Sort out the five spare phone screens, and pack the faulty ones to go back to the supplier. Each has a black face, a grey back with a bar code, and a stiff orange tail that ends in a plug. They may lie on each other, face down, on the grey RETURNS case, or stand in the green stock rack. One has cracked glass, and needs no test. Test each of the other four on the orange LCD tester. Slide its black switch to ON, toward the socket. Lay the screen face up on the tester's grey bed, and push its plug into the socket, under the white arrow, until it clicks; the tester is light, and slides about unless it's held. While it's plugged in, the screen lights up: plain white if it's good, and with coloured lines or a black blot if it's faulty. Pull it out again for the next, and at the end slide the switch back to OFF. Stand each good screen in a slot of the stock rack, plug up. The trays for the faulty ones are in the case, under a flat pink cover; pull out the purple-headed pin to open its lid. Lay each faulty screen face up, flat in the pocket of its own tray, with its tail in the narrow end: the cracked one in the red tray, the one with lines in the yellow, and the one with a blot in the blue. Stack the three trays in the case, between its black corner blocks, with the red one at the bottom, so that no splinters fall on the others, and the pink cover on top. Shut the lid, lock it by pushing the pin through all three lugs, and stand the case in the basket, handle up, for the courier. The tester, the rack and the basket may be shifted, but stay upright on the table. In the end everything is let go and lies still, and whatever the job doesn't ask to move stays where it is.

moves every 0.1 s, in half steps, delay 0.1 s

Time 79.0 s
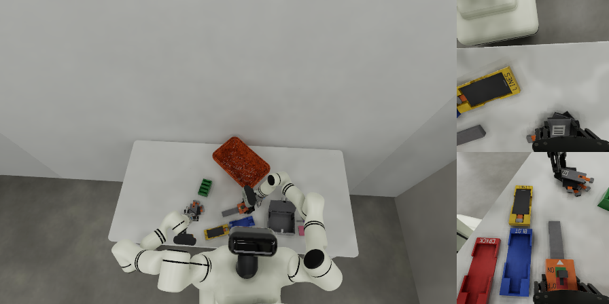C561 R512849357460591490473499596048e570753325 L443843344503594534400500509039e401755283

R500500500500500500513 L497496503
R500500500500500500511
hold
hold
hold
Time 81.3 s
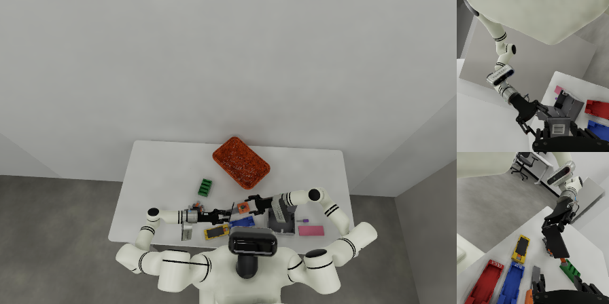C561 R514805344417555508470443577054e608755294 L493801332599516503487590458039e407761283

R516452436537502551500e465568353 L549456483479512464490
R512458449530506544500 L535470486485510475490
R492474471518506528500 L517484491492506488490
R477492487505504515500 L508492497
R470500500504502507500
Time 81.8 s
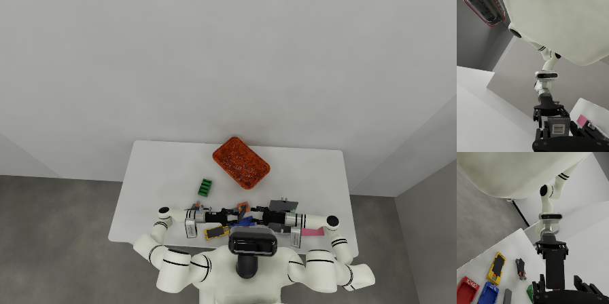C561 R516794332404518519495417555054e603768265 L501793329600493495503584445039e418767291

R470506505
R482504505
R493500502
hold
hold
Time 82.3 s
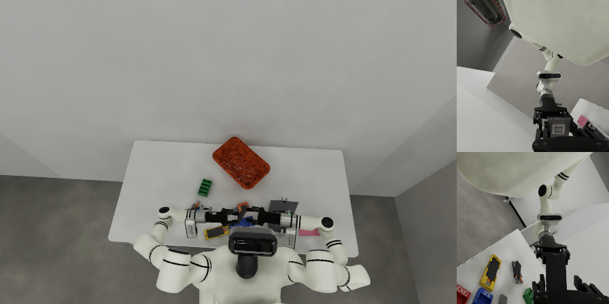C561 R512794332403516520497416554054e600770265 L502793329600492494504584445039e418767291

hold
R492504503
R482504505499498499500
R478502506
R478502506
R480502504
R482502502
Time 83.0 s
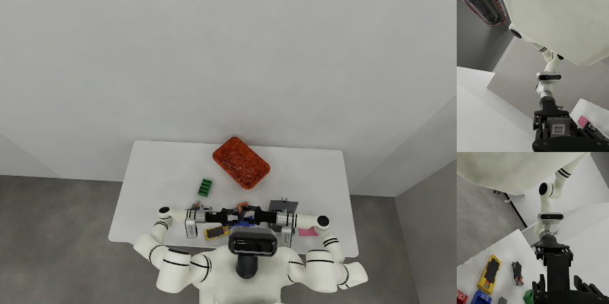C561 R507796334403517519496416555054e598771267 L502792329600492494504584445039e418767291

R489500503
R496500502
R499500501501500499477
R500500500501500499477
R500500500500500500485
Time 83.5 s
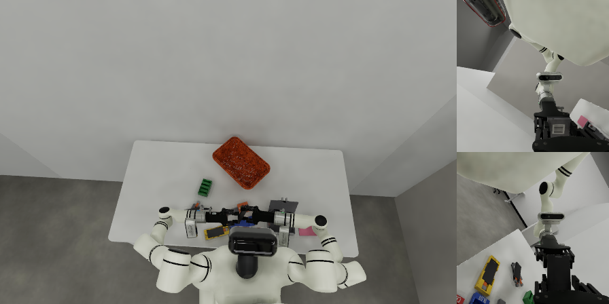C561 R505796334403517519496416554043e598772268 L502792329600492494504584445039e418767291

R500500500500500500492
R500500500500500500492
R500500500500500500492
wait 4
L499502499501500501516
L499502499501500501516
L500500500500498500512
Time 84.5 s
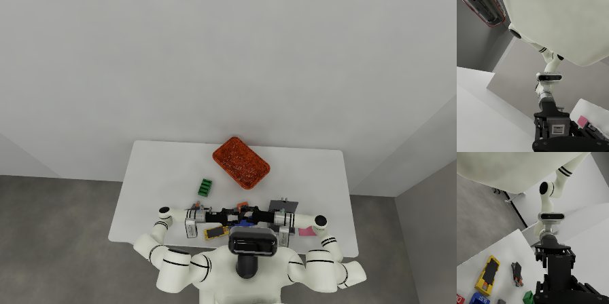C561 R505796334403517519496416554040e598772268 L502793328600492494503584445046e418767291

hold
hold
hold
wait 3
L486500501
L472502501
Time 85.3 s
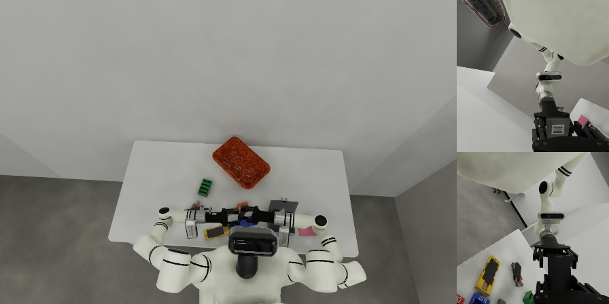C561 R505796334403517519496416554040e598772268 L501793328600492495504584445053e417767291

L470502502
L477502504
L462502503
L445502503
L442496504512500508500
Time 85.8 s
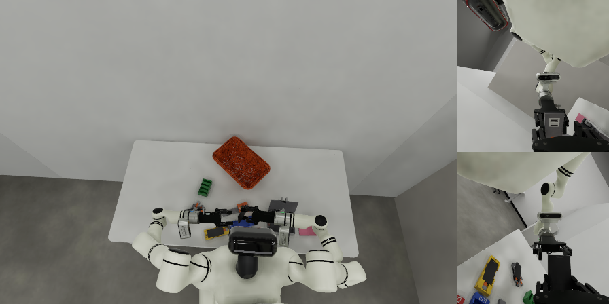C561 R505796334403517519496416554040e598772268 L493793329600492495504584445053e415765292

R501500499 L448492503522500515500
R496516502491502489490 L453498503545500534500
R492532506482502478490 L460506501565502550500
R482558516472502457490 L457508499574508555500
R473578526464504442490 L456512497571514558500
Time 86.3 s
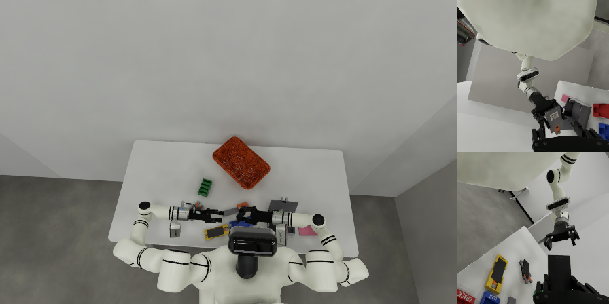C561 R504801334407531518488425565039e600769272 L482792329598520495480596481053e403755286

R471572531472504442490 L456510500570524560500e441406478
R480544528487504458490 L470506500541518535500e466436496
R474548531483504454490 L470506502540520537500
R467578529468514437490 L467506500553534549500
R455580537472514430490 L460502501560544559500
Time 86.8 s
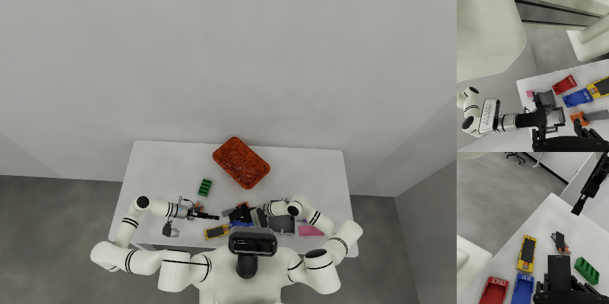C561 R499821340434574509469462587039e596760302 L475794329581559498445576534053e392737282

R450574530475514433490 L458504504556550560500
R450572524475516436490 L461502504550556560500
R447558519483510454490 L461500507542562561500e514412579
R445542515492504473490 L462498506538566559500e530422591
R466534507497502489490 L465494514530558550500
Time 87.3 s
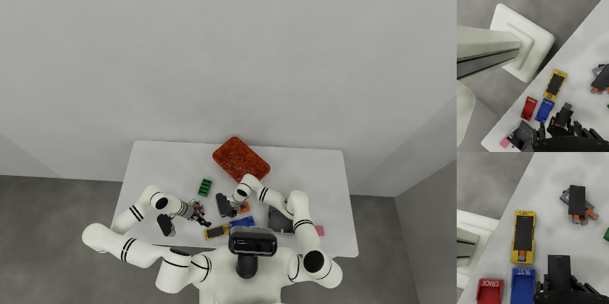C561 R490840349480598497473498596039e554751326 L465795328539592501450521584053e391718294

R479526499 L471496511520548540500
R493516499 L473500508511528524500
R496504499 L478504506505514510500
R496500499 L482506502
Re496490504 L492502500
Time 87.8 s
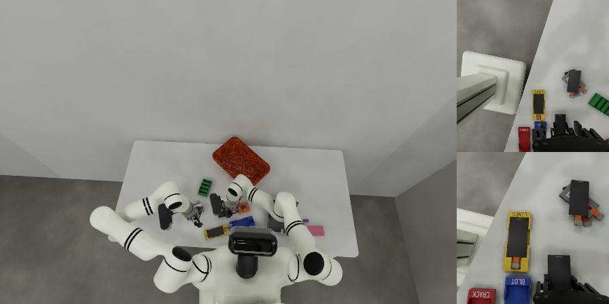C561 R487844350483598496473499596039e543750324 L458796329517598504474500596053e396711304

Re499490504
R499496504
hold
hold
hold
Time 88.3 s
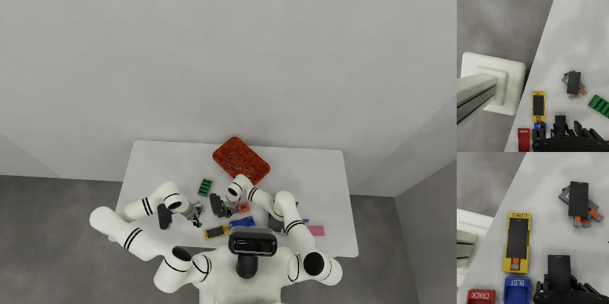C561 R486844350483598496473499596039e543749325 L457796329516599504474500596053e396711304

hold
hold
hold
R501508499
R503516497
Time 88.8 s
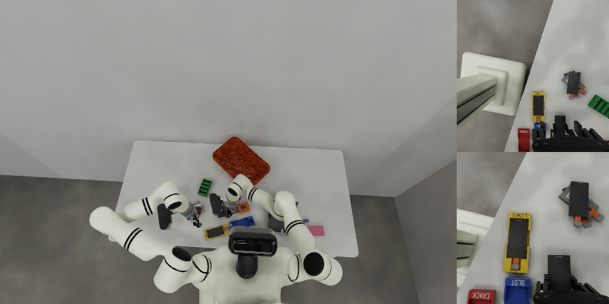C561 R487844350483598496474499596039e542749325 L457796329516599504474500596053e396711304

R501518496
R500518497
R500512497
R496504496
R497500497e496494502
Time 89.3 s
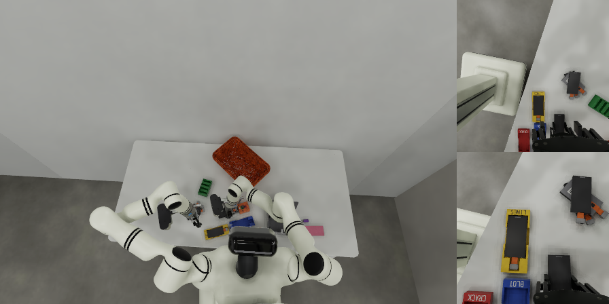C561 R487848350483598496474499597040e542750324 L457796329516599504474500596053e396711304

hold
hold
hold
hold
hold
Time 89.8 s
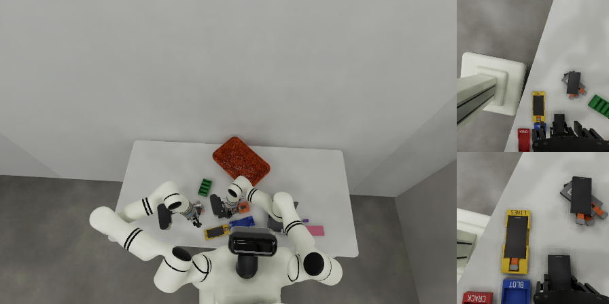C561 R487848350483598496474499596040e541750324 L457796330516599505474500596053e396711304

hold
hold
hold
hold
R500500500500498500514
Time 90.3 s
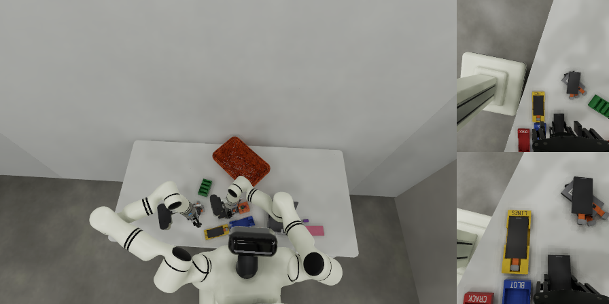C561 R487848350483598496473499596040e541750324 L457796330516599505474500596053e396711304

R500500500500498500514
R500500500500500500511
hold
hold
hold
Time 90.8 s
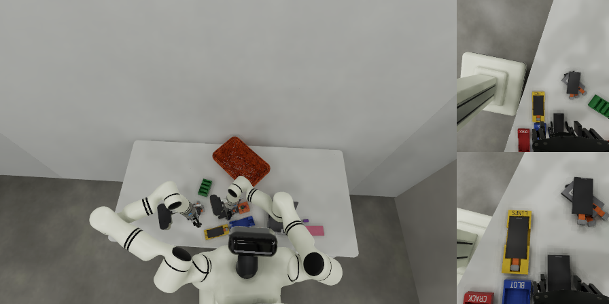C561 R487848350483598496473499596052e542749325 L457796330516599505474500596053e397712305

hold
R500500500
R499500501 L500500497
R500490503 L513520504
R496478502 L524540512
R516472507 L551568528
R532472510 L565590539
R574480523496502510509e601492523 L579600544
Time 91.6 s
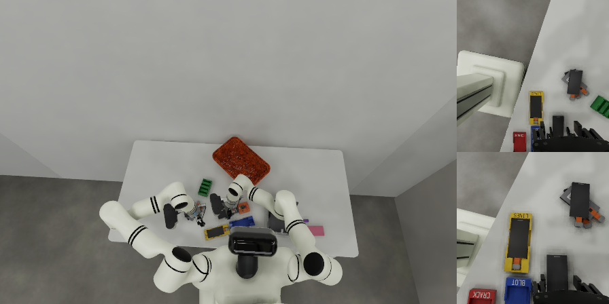C561 R488843350482598496472499596052e546748326 L462806334515599505472499596053e401720311

R602484532492502523509e641502513 L582604544
R620488541492506526505 L581602542
R612490536492508526500 L581602540
R586494522494506519500 L573584536
R567500516493506513500 L569566531
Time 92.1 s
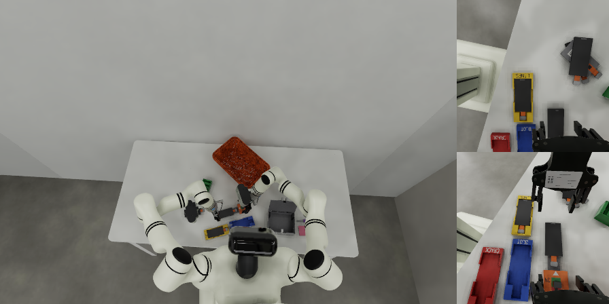C561 R510839356464593490471499596060e572749327 L478832346515599505473499596053e418739321

R527510506496502507500 L548548522
R507522501 L529534510
R493514496 L511518502
R497506497 L506506500
hold
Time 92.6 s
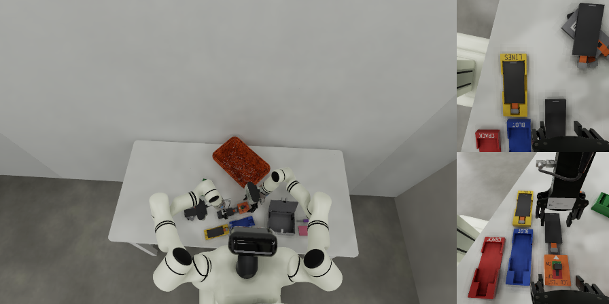C561 R515842358459591489473500596060e575751325 L486842350516599505473500596053e428746324

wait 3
R496510499
R491522495
R487526493
R487524493 L500500497
R487522496 L498510496501498499500
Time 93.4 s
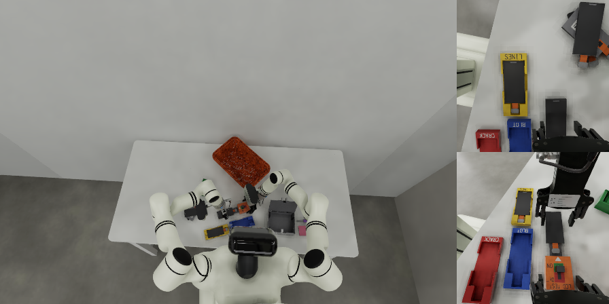C561 R513846357460591489473499596060e573753324 L486842350516599505474500596053e428746323

R487520499 L497522494
R490512499 L497526494
R493502499 L501524499
R496498502501498501475 L503514500
R497498503501500501475 L501504499
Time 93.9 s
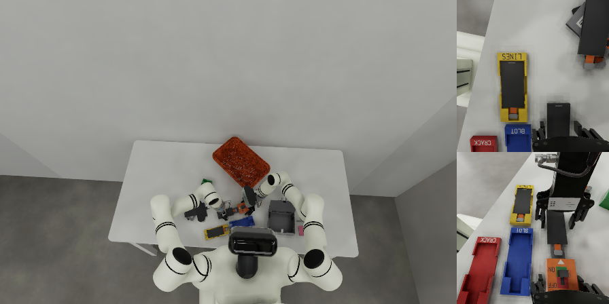C561 R512849357460591489472499596052e570755324 L486847350517598505473499596053e428748322

R499498501499500501484
R500498500499500501488
R497498500500500500488
R497498500500500500488
L500500500500498500478
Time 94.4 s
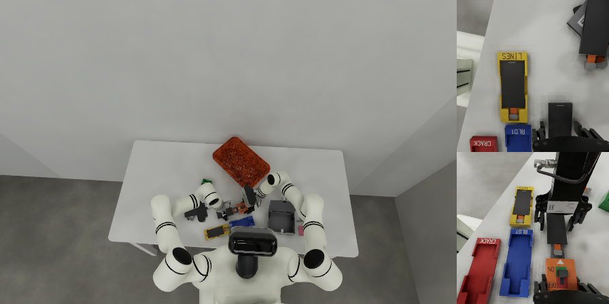C561 R511849357459591489472499596048e569754324 L486847350517598505473499596053e428749322

L500500500500498500478
L500500500500500500485
L499500499500500500492
L499500499500500500492
L499500501500500500492
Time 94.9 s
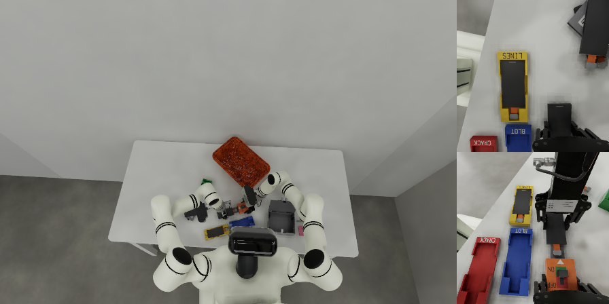C561 R512849357459591489472499596048e569754324 L486847350517598505473499596039e428749322

hold
hold
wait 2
L506500503
L513500507
L517498505
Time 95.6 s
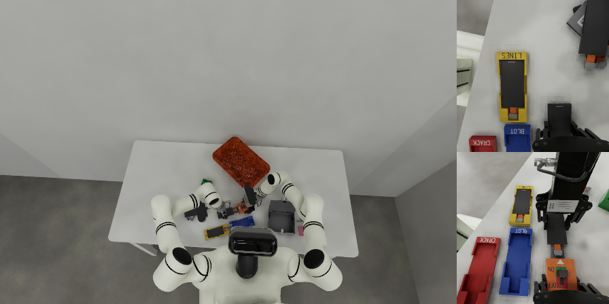C561 R512849357459591489472499596048e569754324 L486847350517598506472499596039e429749322

L519498504
L520498502
L521498503
L526498505
R497500497 L528496505
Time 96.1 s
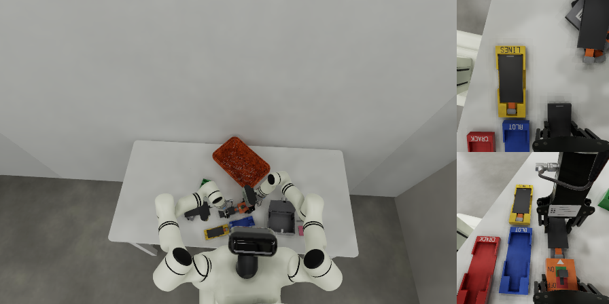C561 R512849357460591489472499596048e569754324 L489847351515599505472499596039e432749324

L519496504
L510498501
L510498501
L510498501
L509498503
L509498503
L507498501
L507498501
L497498500
L487498496
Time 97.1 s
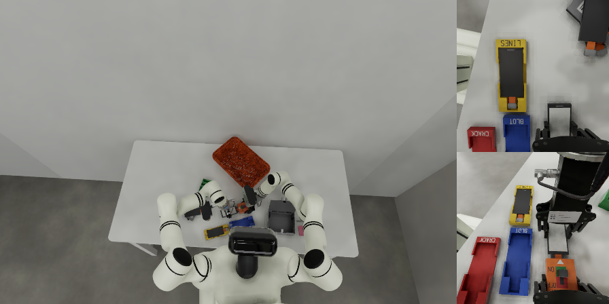C561 R512849357459591489472499596048e569754324 L491847352516599505473499596039e433749324

L479500494
L471502493
R506502503 L466502493
R507502504 L459504492
R510502504 L469488495
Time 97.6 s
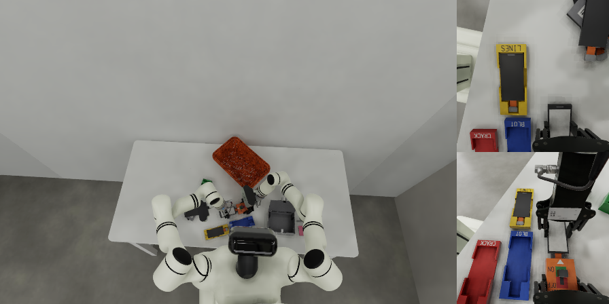C561 R511849356459590489472499596048e569755324 L488846351519598506473499596040e429748323

R504500501 L487470502
L504460504499498501490
L504460504
L465476484499496504490
L429492467499492504490
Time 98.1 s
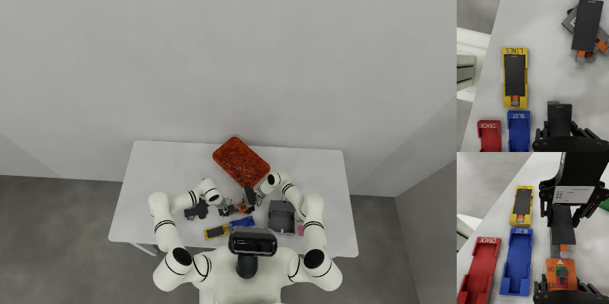C561 R512849357459591489472499596048e569754324 L488838351519598506471500596040e425744323

L384506452497486506490
L368506445499484504490
L358508441499484504490
L361506441499482504490
L361506439497482506490
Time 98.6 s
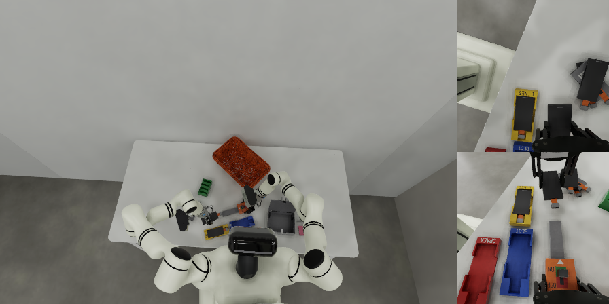C561 R511849357459591489472499596048e569754324 L463837340518598508461499592040e405740309

L363506438496484504490e430444408
L380508443496484504490e448448421
L396510447497486503490
L438532461497492503490
L462554473496494504490
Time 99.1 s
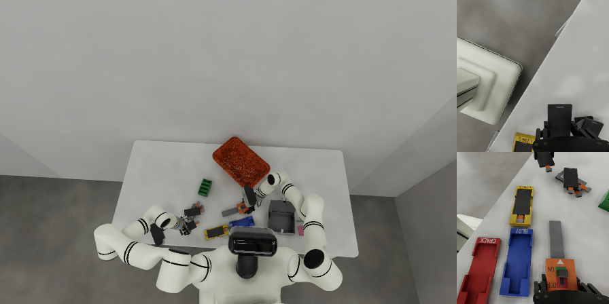C561 R511849357459591489472499596048e569754324 L437839329516598510452499588040e391731290

L490548488
L495538490
L496528493
L496524493
L494516492
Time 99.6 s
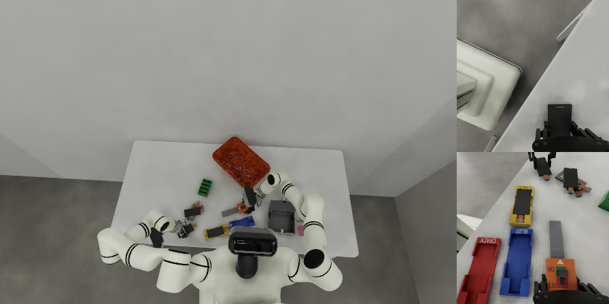C561 R511849357459591489472499596048e569754324 L435848328516598510450499587040e392736288

L495508490
L495504490
L493504490
L494504489
L494504489
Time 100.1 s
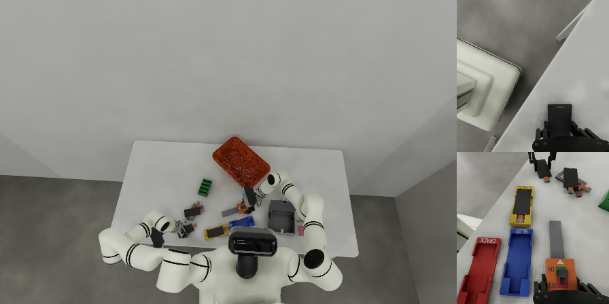C561 R511849357459591489472499596048e569754324 L435849328516598510450499587040e393737288

L496502493
L497502494
L497502494
L497502494
L497500494
L497500497
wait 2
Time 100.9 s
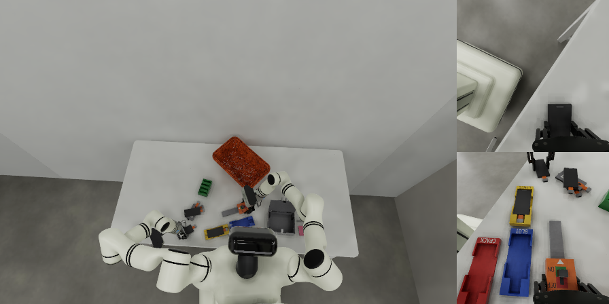C561 R511849357459591489472499596048e569754324 L434849327515598509450500587040e393737288

hold
L499500501500500500514
L499500501500500500513
L503498503501500499510
L504498504
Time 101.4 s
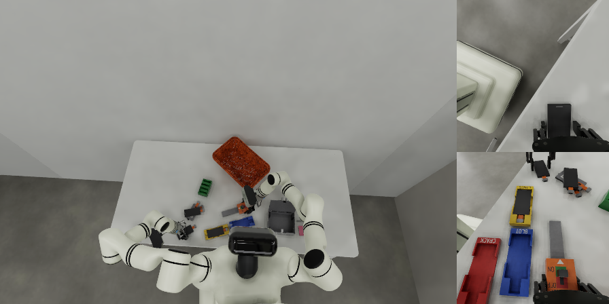C561 R511849357459591489472499596048e569754324 L434849326515598509450500587050e393737289

hold
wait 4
L501498501493500513500
L504498501484500526500
L516494509475504545500
L519492512467504559500
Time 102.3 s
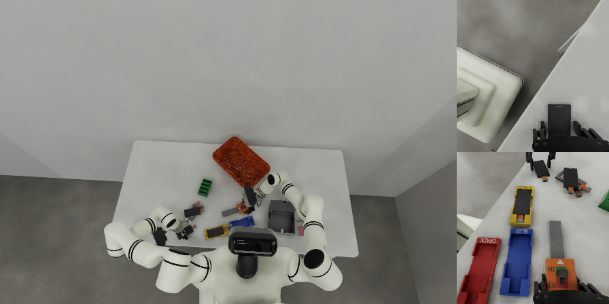C561 R511849357459591489472499596048e569754324 L433849325501600500448500585051e399739297

L532490521464510562500
L535492516464508562500
L534496510471506549500
L534498504475504539500
L520502499484502526500
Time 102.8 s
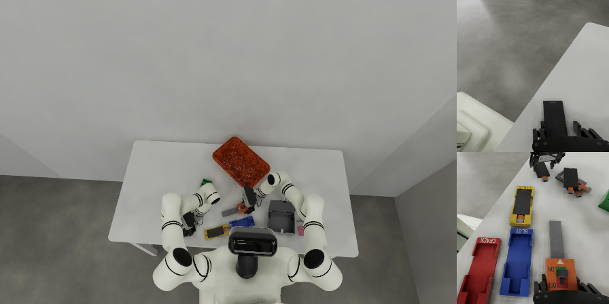C561 R511849357459591489472499596048e569754324 L435848329452583472449500586051e438750324

L520506496493502513500
L508506497497502506500
L504502501
L501500501500502500480
L497498503500500500480
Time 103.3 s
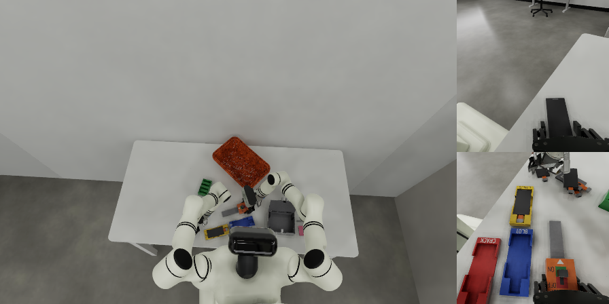C561 R511849357459591489472499596048e569754324 L438849328444577468450500587048e456754323

L497498503500500500487
L499498501501500501493
L499500501501500501493
L497500500500500500493
hold
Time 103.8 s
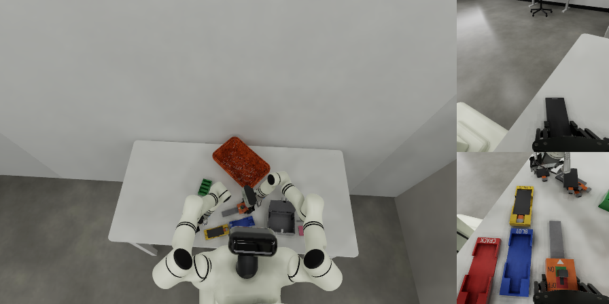C561 R511849357459591489472499596048e569754324 L438848328444577468450500587039e455754324

hold
hold
hold
L500486506
L499470510
L499438516
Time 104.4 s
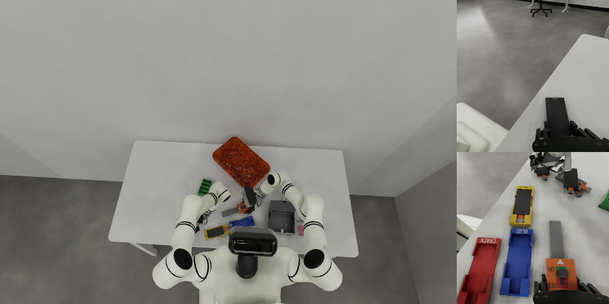C561 R511849357459591489472499596048e569754324 L438846329444577468450500587039e453751325

L502414518
L504404534510498498490
L509404544520498496490
L515432563542492487490
L521462577560488479490
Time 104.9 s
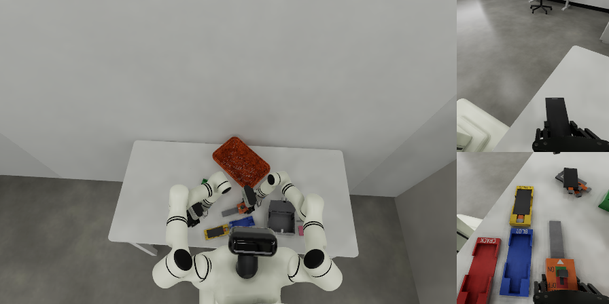C561 R511849357459591489472499596048e569754324 L441827336448582476448492585039e442741330

L522486591567484469490
L526496598571480462490e407470476
L523498601569476458490e405484461
L526496598566480452490
L526498598563478447490
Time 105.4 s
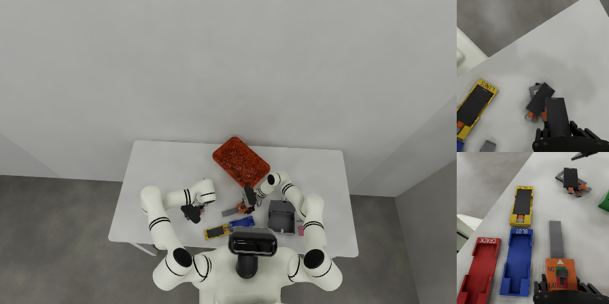C561 R511849357459591489472499596048e569754324 L451823363481593531424466555039e418736322

L526500592557480444490
L523500590552482442490
L524504583547484437490
L518510569535488448490
L520516552523494458490
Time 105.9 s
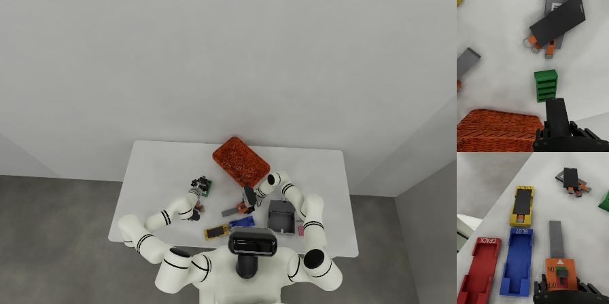C561 R511849357459591489472499596048e569754324 L458823387517570570405492531039e405748302

L520516537510498477490
L513524518501500493490
L512520511e520522499
L509520505e517522494
L506514500
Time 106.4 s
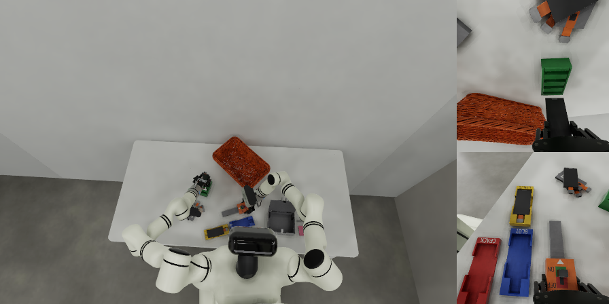C561 R511849357459591489472499596048e569754324 L460827393523564573405499531039e407756296

L503504500
hold
hold
L501504499
L501508499
L499510499500498500490
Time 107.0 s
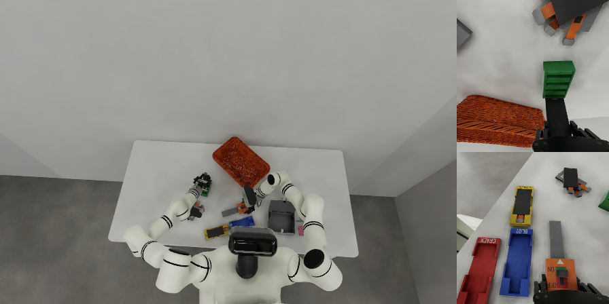C561 R511849357459591489472499596048e569754324 L461828392523564573405500530039e408757296

L499510499
L500512497
L497514497
L499514499
L500514500
